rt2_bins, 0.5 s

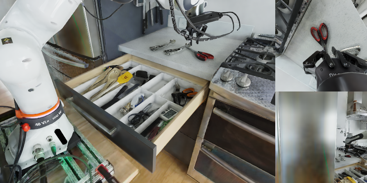R 825 -66 77, 26 -3 -96, -74 63 -22, 32. Camera -57 -524 409, 55 60 -58, 72 -69 -2

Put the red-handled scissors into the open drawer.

0 128 105 126 121 132 155 162
